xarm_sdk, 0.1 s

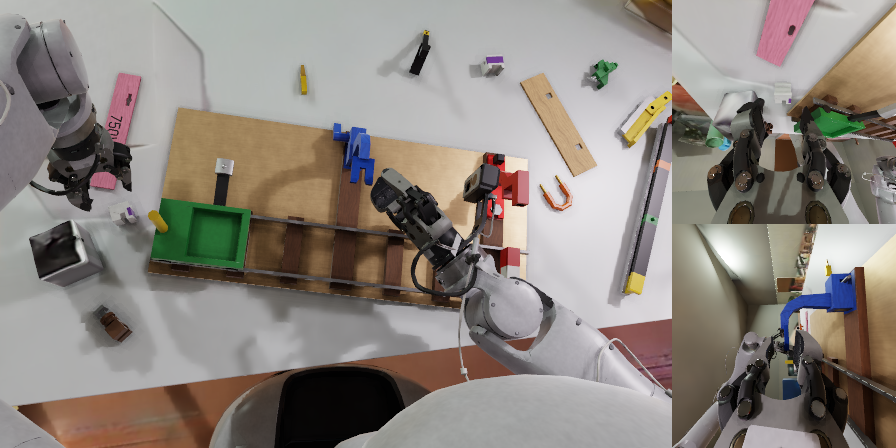R 398 15 135, 80 60 -3, -3 -1 -100, 27. L 396 409 78, -24 -9 -97, 32 -95 1, 46. Camera 155 195 868, 23 -14 -96, -3 -99 14
right.set_servo_cartesian([397.8, 15.3, 135.1, -91.7, 0.5, -52.9])
right.set_gripper_position(191)
left.set_servo_cartesian([396.1, 408.6, 77.9, 179.5, 14.6, 18.7])
left.set_gripper_position(323)

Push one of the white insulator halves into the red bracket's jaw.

right.set_servo_cartesian([397.8, 15.2, 135.1, -91.7, 0.5, -52.9])
right.set_gripper_position(198)
left.set_servo_cartesian([393.3, 409.0, 67.4, 180.0, 14.6, 18.6])
left.set_gripper_position(326)
